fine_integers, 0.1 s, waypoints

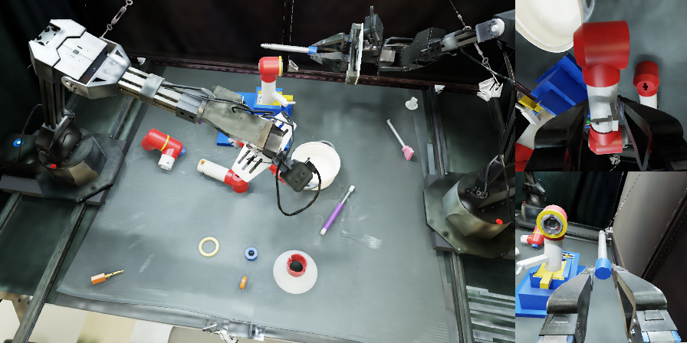R 313 -82 189, 1 100 1, 97 -2 24, 19. L 40 11 121, 44 4 -90, -76 55 -35, 33. Camera -426 -59 777, 53 9 -84, 15 -99 -2
31275,-8237,18871,-10910,-13713,-13983,1899,3969,1055,12092,-12895,23809,-2555,3296

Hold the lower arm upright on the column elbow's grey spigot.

31543,-7842,19212,-10821,-13727,-14105,0,9469,518,17464,-9662,22784,-3123,0
